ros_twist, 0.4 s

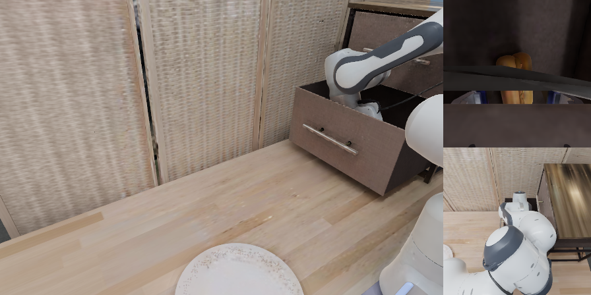R 376 -279 80, -45 0 -89, -89 -1 45, 67. Camera -80 513 567, 72 -46 -52, -53 -85 0

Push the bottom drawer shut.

twist: {linear: {x: 0.005, y: -0.019, z: 0.219}, angular: {x: -0.14, y: -0.02, z: 0.01}}
gripper: {position: 0.068}
